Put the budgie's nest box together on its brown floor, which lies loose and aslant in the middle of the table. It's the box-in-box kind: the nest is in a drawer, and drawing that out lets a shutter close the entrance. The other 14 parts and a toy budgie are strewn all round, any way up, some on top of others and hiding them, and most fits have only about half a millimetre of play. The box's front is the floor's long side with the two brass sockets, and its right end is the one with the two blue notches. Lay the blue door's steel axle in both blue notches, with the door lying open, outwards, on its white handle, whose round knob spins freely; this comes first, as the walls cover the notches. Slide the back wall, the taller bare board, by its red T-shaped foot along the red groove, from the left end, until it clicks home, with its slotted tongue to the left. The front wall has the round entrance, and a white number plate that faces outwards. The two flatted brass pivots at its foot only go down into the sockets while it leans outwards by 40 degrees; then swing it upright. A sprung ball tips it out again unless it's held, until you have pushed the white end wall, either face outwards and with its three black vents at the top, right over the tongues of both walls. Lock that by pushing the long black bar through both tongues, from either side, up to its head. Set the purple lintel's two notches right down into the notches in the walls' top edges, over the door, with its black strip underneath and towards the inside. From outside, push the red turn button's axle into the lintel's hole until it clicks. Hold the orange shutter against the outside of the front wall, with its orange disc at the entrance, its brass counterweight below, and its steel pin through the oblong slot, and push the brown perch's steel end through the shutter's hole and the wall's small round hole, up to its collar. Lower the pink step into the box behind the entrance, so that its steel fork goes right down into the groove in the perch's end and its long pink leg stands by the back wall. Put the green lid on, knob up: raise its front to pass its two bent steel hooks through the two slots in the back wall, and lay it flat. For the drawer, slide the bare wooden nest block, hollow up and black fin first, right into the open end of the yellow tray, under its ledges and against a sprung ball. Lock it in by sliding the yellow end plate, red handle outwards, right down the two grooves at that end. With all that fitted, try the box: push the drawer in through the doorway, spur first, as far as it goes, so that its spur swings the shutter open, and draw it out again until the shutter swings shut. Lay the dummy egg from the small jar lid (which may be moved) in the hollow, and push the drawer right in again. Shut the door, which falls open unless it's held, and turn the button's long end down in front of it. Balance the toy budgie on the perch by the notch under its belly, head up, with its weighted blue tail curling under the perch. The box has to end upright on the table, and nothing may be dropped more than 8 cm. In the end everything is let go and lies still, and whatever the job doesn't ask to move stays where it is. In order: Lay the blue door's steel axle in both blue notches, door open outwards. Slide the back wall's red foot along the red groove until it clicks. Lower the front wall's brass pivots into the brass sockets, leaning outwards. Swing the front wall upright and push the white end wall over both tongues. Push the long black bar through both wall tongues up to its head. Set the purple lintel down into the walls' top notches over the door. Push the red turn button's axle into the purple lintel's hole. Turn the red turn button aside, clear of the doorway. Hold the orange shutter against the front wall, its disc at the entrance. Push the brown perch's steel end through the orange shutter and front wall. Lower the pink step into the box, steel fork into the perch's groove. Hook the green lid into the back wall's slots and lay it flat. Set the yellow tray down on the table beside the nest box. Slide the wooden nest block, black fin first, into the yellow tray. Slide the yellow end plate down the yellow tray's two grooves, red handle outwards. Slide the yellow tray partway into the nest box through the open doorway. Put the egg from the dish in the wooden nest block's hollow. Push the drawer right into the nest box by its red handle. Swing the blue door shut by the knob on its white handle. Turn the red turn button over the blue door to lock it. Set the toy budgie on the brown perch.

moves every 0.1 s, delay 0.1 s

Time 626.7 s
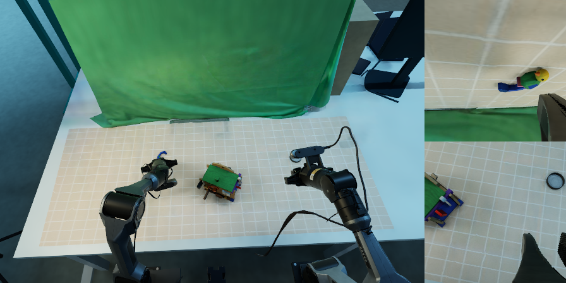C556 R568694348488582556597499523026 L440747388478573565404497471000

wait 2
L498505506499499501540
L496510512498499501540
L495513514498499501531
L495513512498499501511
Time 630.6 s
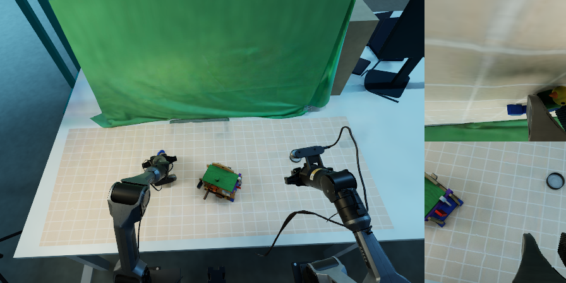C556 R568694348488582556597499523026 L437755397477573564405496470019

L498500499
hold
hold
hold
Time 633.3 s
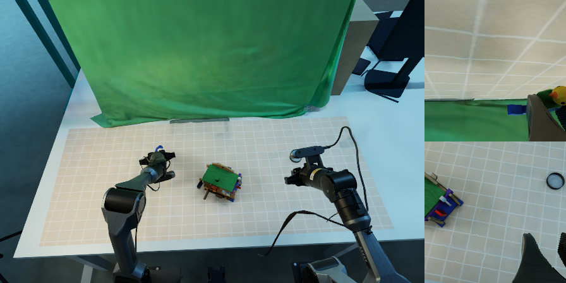C556 R568694348488582556597499523026 L437745397478570567405498470019

L525470473504495485490
L530478470503494483490
L525488474501495485490
L526493473501494484490
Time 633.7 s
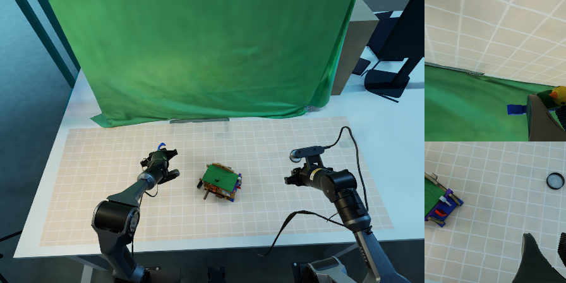C556 R568694348488582556597499523026 L445732390485568572407515466019

L527495470500493481490
L521498476500494485490
L522499475499494484490
L524501472498493481490
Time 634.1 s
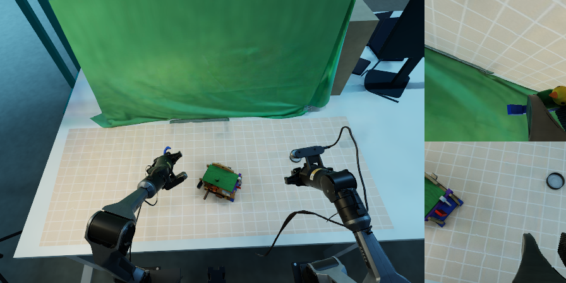C556 R568694348488582556597499523026 L452728383492568573414532460019

L528502467497492478490
L529503466496491476490
L528504466496490476490
L527505467495490476490
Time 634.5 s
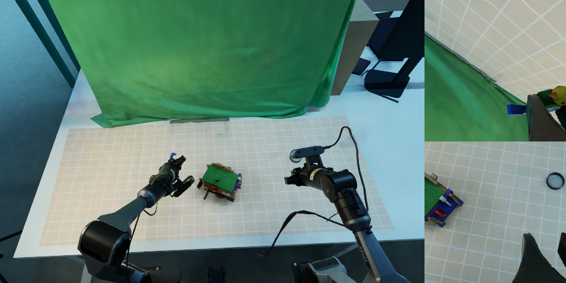C556 R568694348488582556597499523026 L460727374501569572427550453019

L525506467494490476490
L525507468494490476490
L524507469493490476490
L523508469492490476490
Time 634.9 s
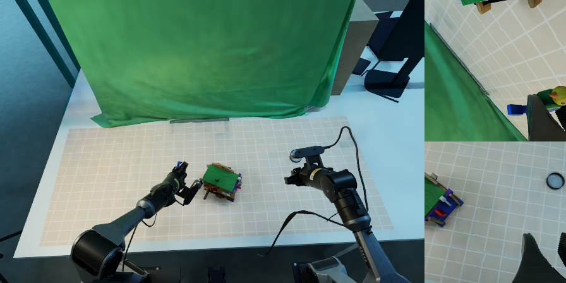C556 R568694348488582556597499523026 L468727364511570571448564444019

L521508470491490477490
L521508471491490477490
L520508472490489478490
L519508473490489478490
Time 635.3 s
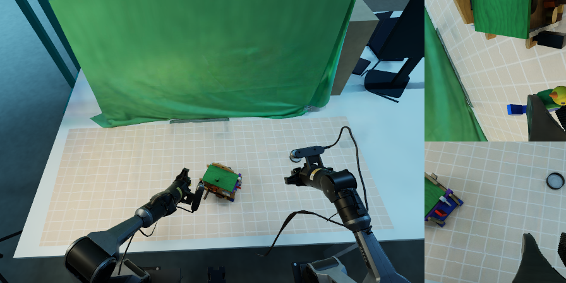C556 R568694348488582556597499523026 L475728356520571568472570435019

L518508474489489478490
L518508474488489478490
L518508476488489479490
L518507477488488479490
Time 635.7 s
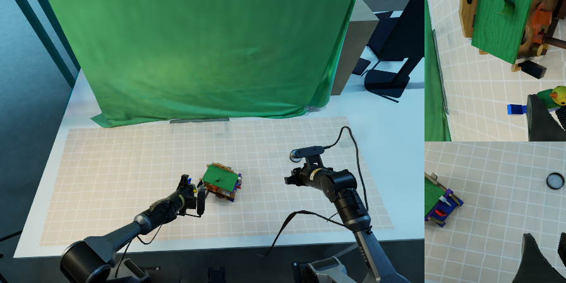C556 R568694348488582556597499523026 L480730349529571564497568426019

L517507479487488480490
L516506480487488480490
L516506482487488480490
L516505482486488480490
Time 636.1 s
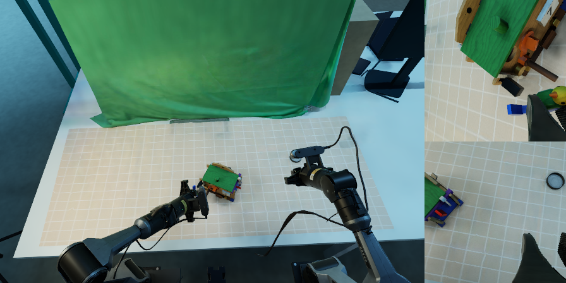C556 R568694348488582556597499523026 L485731344536571561521557421019

L516505484486488480490
L517505485486488481490
L517504487486488481490
L517505488485488481490
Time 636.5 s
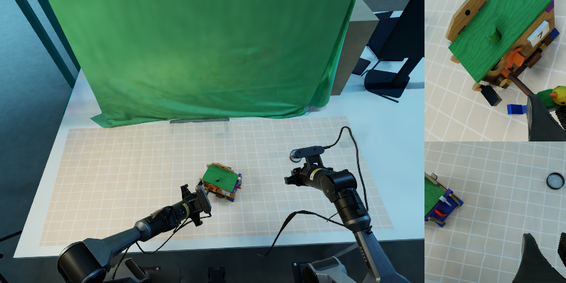C556 R568694348488582556597499523026 L490731340543570557543540419019

L516506489485488482490
L516507490484488482490
L515507491484488483490
L515507493484488483490
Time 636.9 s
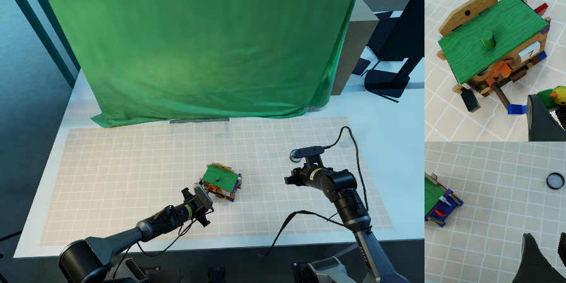C556 R568694348488582556597499523026 L495731338550567555560519422019

L515507495484488483490
L514508496483488483490
L514507498483488483490
L514507500484488483490
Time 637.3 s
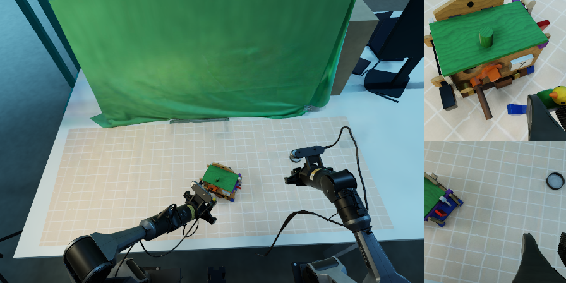C556 R568694348488582556597499523026 L499731338555565553573494432019

L513507503485489484490
L512507506486488484490
L510508509485487483490
L509508512486487483490
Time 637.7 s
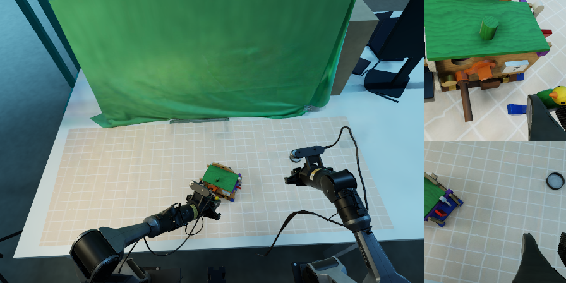C556 R568694348488582556597499523026 L502733339559562551578472444019

L505509514488488484490
L503510514489489486490
L499511512492492489490
L497513508494495492490
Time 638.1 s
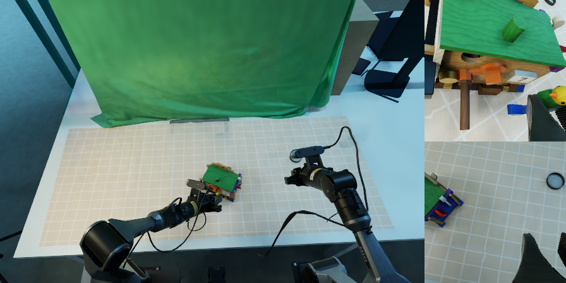C556 R568694348488582556597499523026 L503736344562558553578453459019

L496512505495496494490
L497511501496498496490
L497511499497499498490
L496511498
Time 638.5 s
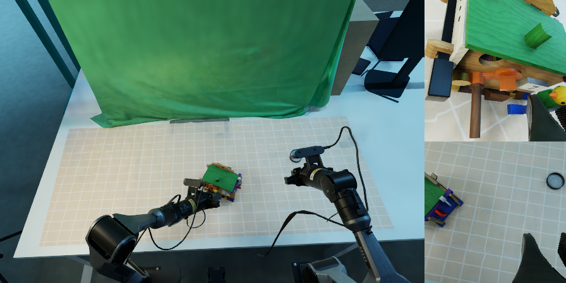C556 R568694348488582556597499523026 L502737347563556554577447465019

L495512498
L494513498498500499490
L495512497
L498509496
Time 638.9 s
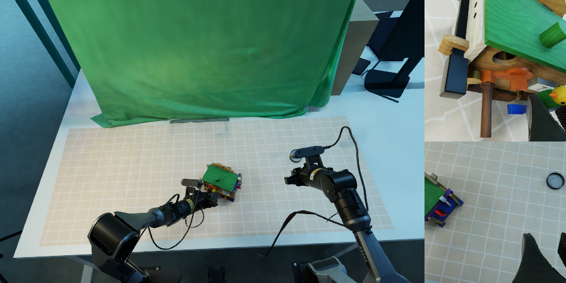C556 R568694348488582556597499523026 L500739348563555555577445467019

L500507495
L500507495
L500507495
L500507495
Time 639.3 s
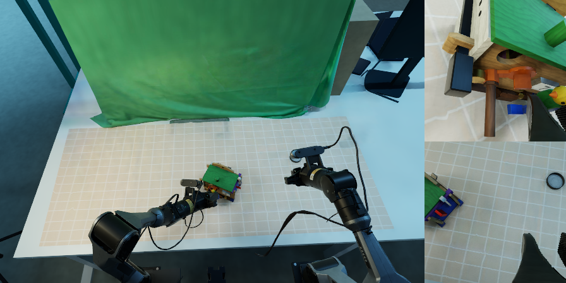C556 R568694348488582556597499523026 L500740348563555555576444467019

L500505496
L500503497
L500501498
hold
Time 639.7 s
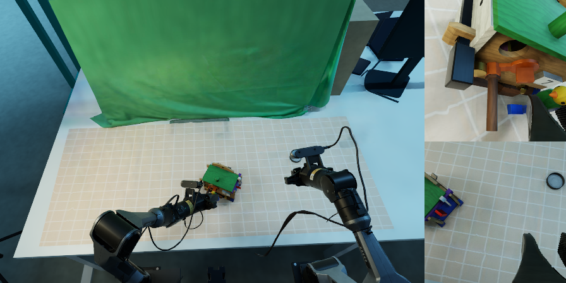C556 R568694348488582556597499523026 L500741347564556554576445467019

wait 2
L497501501
L494501502500501499490
L494501503
L495501502
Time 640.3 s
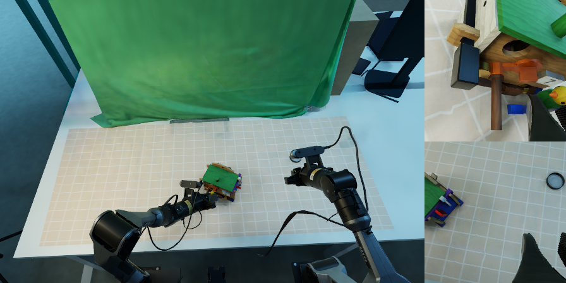C556 R568694348488582556597499523026 L499741347564555553576445465019

L494501503
L493501503
L493501503
L496501502
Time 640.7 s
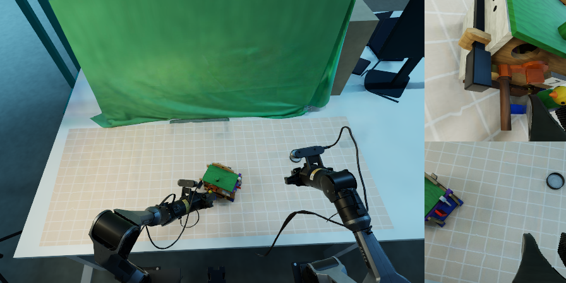C556 R568694348488582556597499523026 L497742348565555553576445465019

L498500501
hold
hold
hold
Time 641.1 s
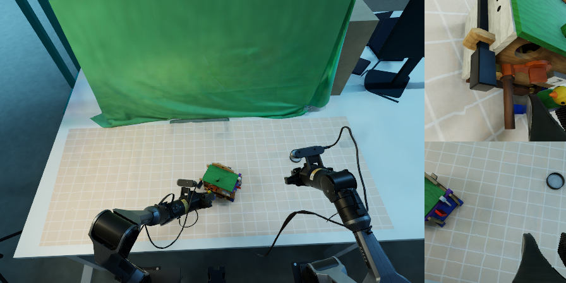C556 R568694348488582556597499523026 L496742348565555553576445465019

L498500502500499498490
L496500502
L494500503
L492501504
L494501503
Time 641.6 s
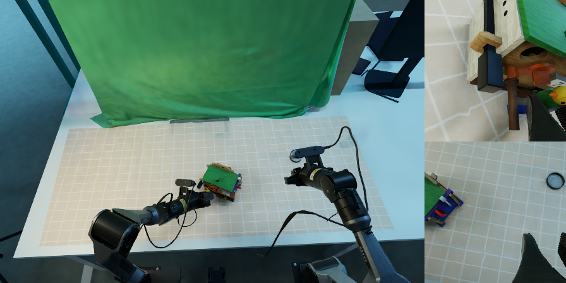C556 R568694348488582556597499523026 L494742349565554554575444465019

L494501502
L494501502
L494501503
L495503502
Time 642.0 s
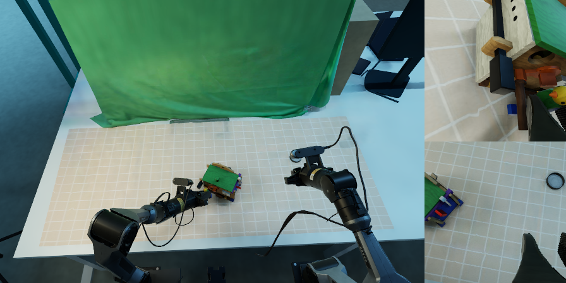C556 R568694348488582556597499523026 L492742350565554553575444465019

L496505501
L498504501
L499502501
hold
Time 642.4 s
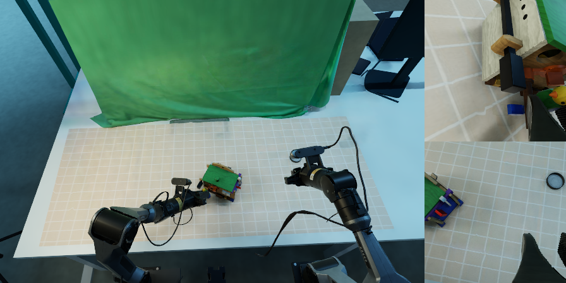C556 R568694348488582556597499523026 L491743351565554553575443466019

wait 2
L500502500
L500503500
L500504500501501499490
L500504500
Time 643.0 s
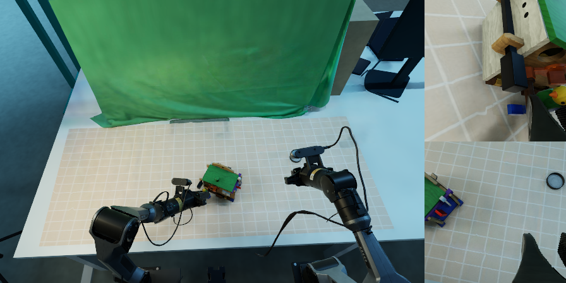C556 R568694348488582556597499523026 L491744350566554553574443465019

L499503500
L499501501
hold
hold
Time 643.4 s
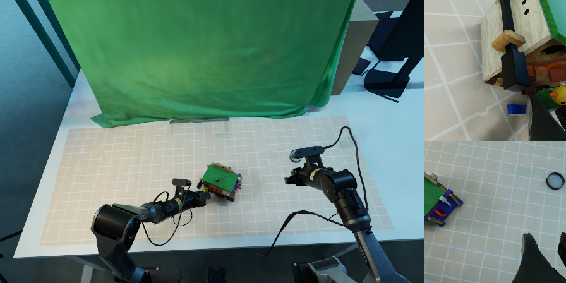C556 R568694348488582556597499523026 L491744350567553552573443463019

hold
L499501500500500500519
L499501500500500500519
L500500500500500500515
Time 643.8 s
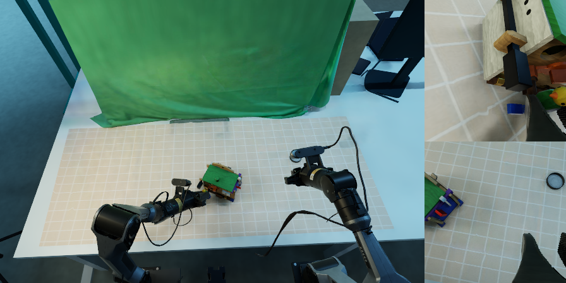C556 R568694348488582556597499523026 L491744350567553553574443464029

hold
hold
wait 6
L494495496
L487490491500499500500
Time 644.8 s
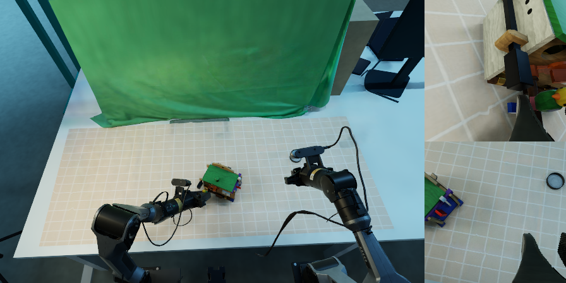C556 R568694348488582556597499523026 L491744350567553553574443464037

L482486488501498500500
L481484487
L478484496503497504500
L475483506505495507500
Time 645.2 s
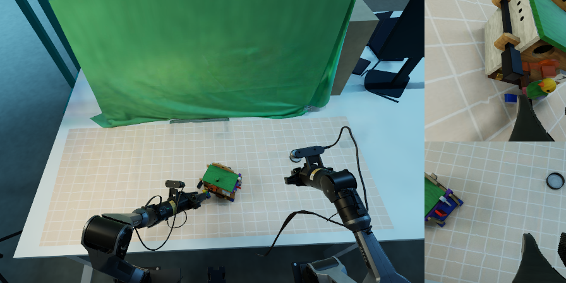C556 R568694348488582556597499523026 L486739348566551555574443465037

L471484515507492511500
L468484523509490513500
L474486521508491510500
L473483523508491511500
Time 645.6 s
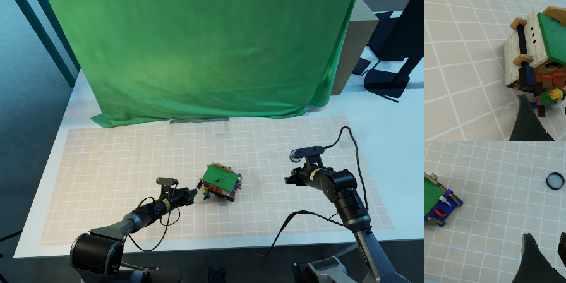C556 R568694348488582556597499523026 L477735351555554564582453468037

L471480525509489512500
L472481524508490511500
L470480523507489512500
L467478523506488512500
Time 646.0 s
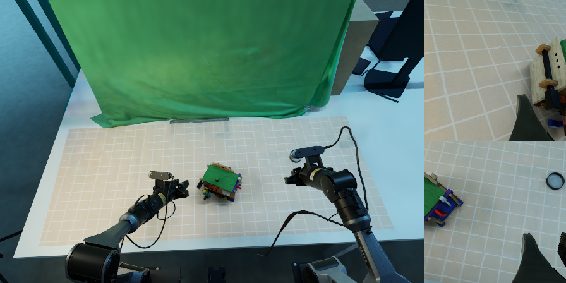C556 R568694348488582556597499523026 L468730357542555573590466474037

L469479521506489511500
L463475520505487513500
L458471519504485515500
L452465516502482516500
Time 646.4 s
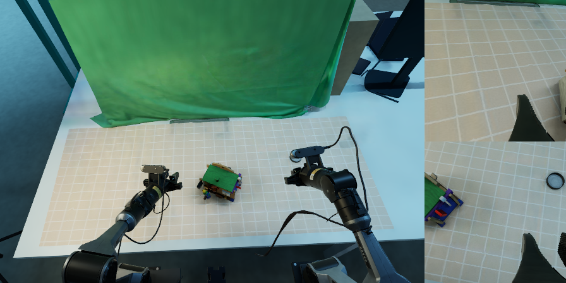C556 R568694348488582556597499523026 L460725363528555579596478482037

L449463510499482517500
L454465500495485515500
L460467492490487512500
L472471482486492508500
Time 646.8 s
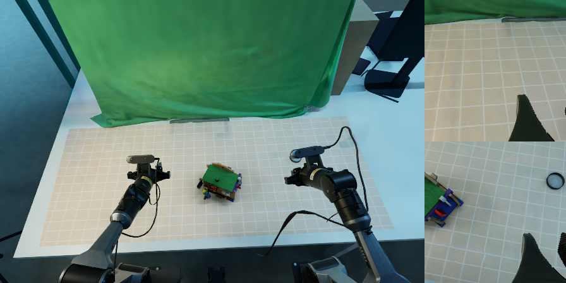C556 R568694348488582556597499523026 L444714366502557582600496501037

L481473476485495506500
L493476468483501504500
L502477464482504501500
L507481467485507499500
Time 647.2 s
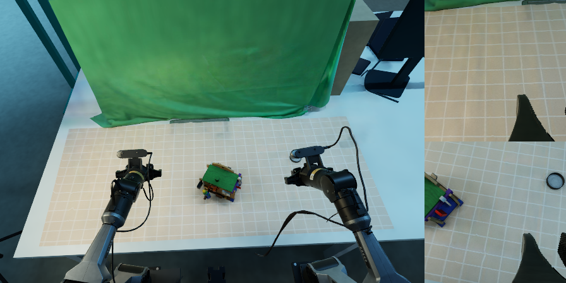C556 R568694348488582556597499523026 L437705360491570571600505508037

L510485473489507498500
L509488480492507498500
L507489485494505498500
L505491489496504499500
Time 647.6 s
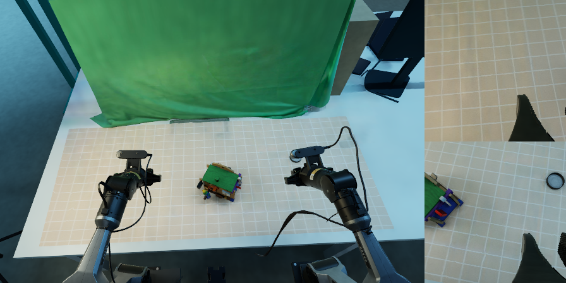C556 R568694348488582556597499523026 L441700350498580560600503499037

L504492491498503499500
L504492492498503499500
L505491492499503499500
L505491492498504499500
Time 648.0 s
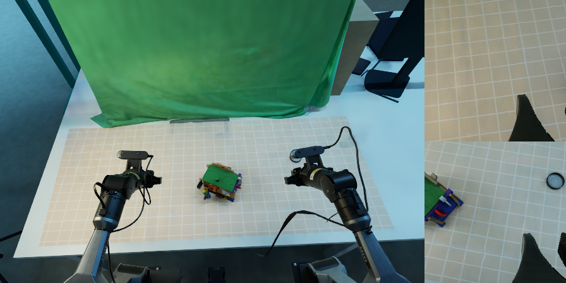C556 R568694348488582556597499523026 L442699348501582557600501495037

L505491492498504499500
L504493494499503499500
L502494496
L500495498
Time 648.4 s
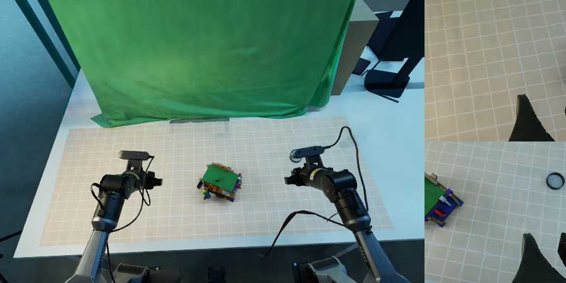C556 R568694348488582556597499523026 L444698346505584554600500491037

L500495499
L499495499
L499495499
L500496499
L500498500
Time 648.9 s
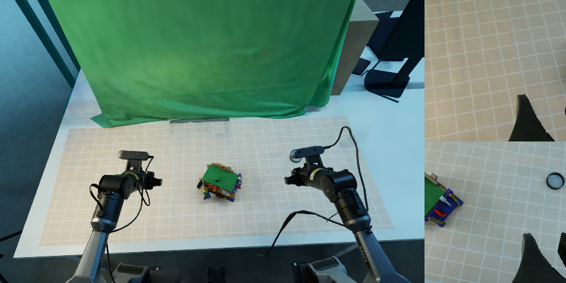C556 R568694348488582556597499523026 L444697345505584555600500491037

hold
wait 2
R497503500499502503494
R494506500497504507494
R489511500495508512500
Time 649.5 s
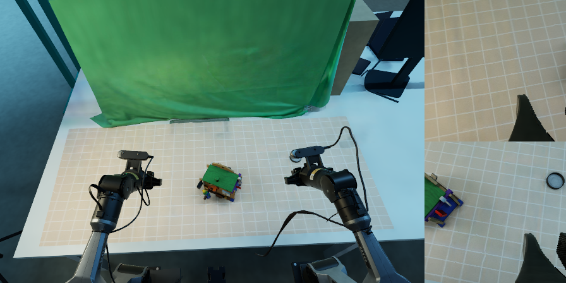C556 R568694348488582556597499523024 L444697345505583555600500491037

R485515500493510516500
R483518500492513518500
R481518500491514519500
R481518500491515520500
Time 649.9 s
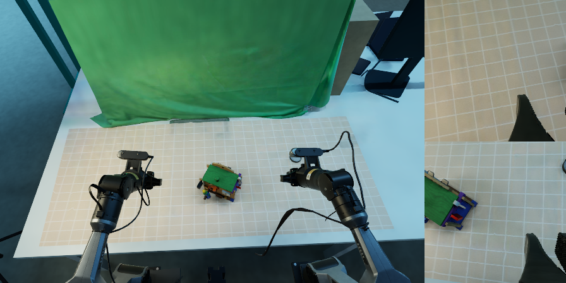C556 R563698347481584551598516511021 L444697345505583555600500491037

R480517500490514520500
R481516500490515520500
R482515500490515519500
R483515500489516519500
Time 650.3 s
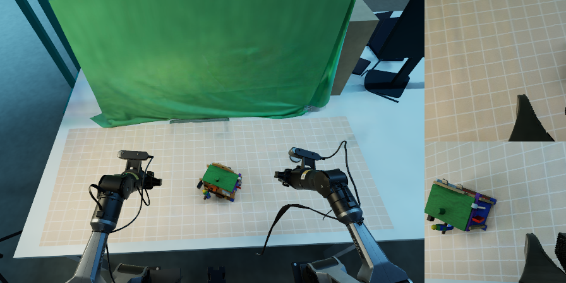C556 R557703347471585544593535492021 L444697345505583555600500491037

R483515500489516519500
R484514500489516518500
R484514500489516518500
R485513500488517517500
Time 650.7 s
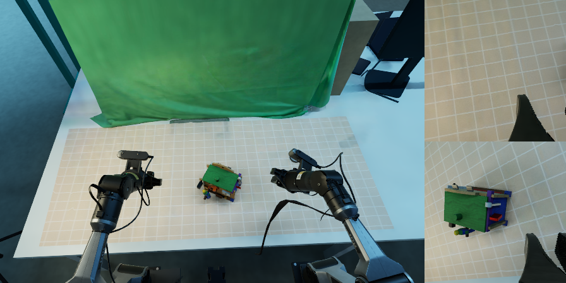C556 R552707346462584539582550472021 L444697345505583555600500491037

R485513501487517517500
R486512501487517517500
R486512501487517517500
R486512501487517516500
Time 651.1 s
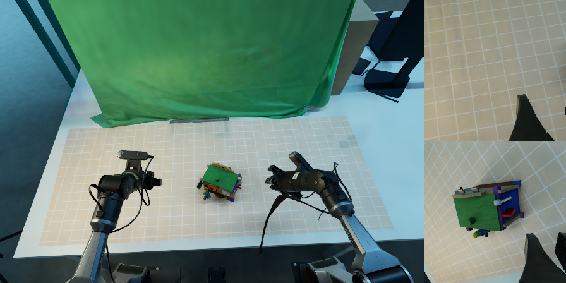C556 R547710346455582534566557451021 L444697345505583555600500491037

R487512501487517516500
R487511501487517515500
R487511501486517515500
R488511501486518515500
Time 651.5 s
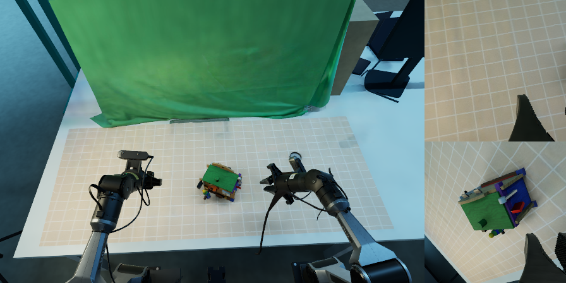C556 R543714346448579531546557432021 L444697345505583555600500491037

R488512501486517515500
R488512501485517515500
R488511502485517514500
R489511502485518514500
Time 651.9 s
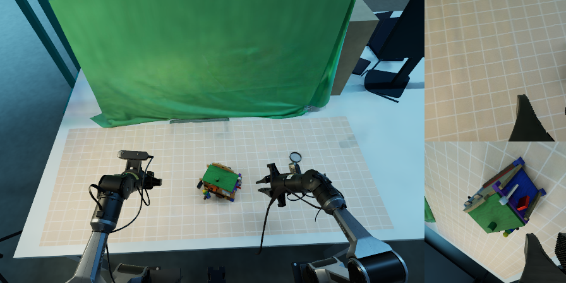C556 R540717347442576529524550417021 L444697345505583555600500491037

R490512502485518513500
R490513502485518513500
R490513502484518513500
R490514503484518513500
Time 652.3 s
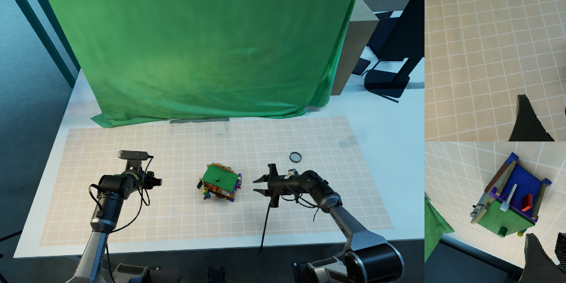C556 R538720348439573529503539408021 L444697345505583555600500491037

R490514503484518512500
R490515503484518512500
R490516503484518511500
R491517503485516510500
